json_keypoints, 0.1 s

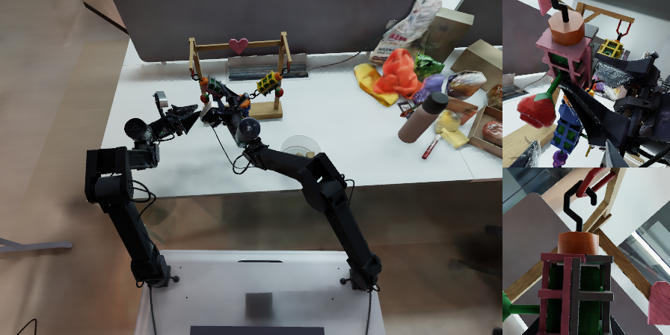R 517 129 259, 83 46 31, 10 -68 73, 38. L 467 203 224, 48 -87 14, -84 -41 35, 42. Camera -95 13 865, 48 2 -87, 1 -100 -1
{"right": {"points": [417.6, 73.2, 221.8, 514.0, 148.4, 238.4, 520.0, 109.3, 280.5]}, "left": {"points": [409.7, 306.7, 206.5, 440.9, 190.1, 234.7, 493.3, 215.3, 212.7]}}

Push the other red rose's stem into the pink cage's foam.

{"right": {"points": [415.2, 77.9, 220.6, 514.0, 154.4, 234.9, 517.1, 103.0, 289.9]}, "left": {"points": [409.7, 306.6, 206.5, 440.7, 189.9, 234.7, 493.3, 215.3, 212.6]}}
